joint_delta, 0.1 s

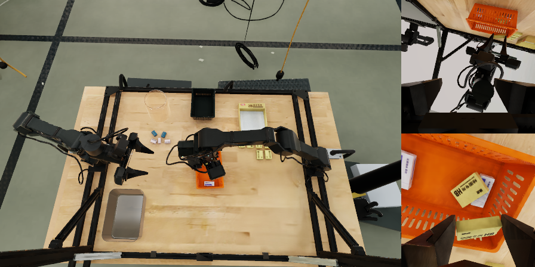R joints 1 137 127 -85 4 -19, -1 -15 77, 8 -8 -99, 93 36 5, 40. L joints -20 20 14 -6 -11 -17, -57 211 201, -15 -97 -21, 96 -10 -25, 80. Camera -295 25 1009, 40 0 -92, 2 -100 0

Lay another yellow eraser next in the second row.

R500473491502500500460
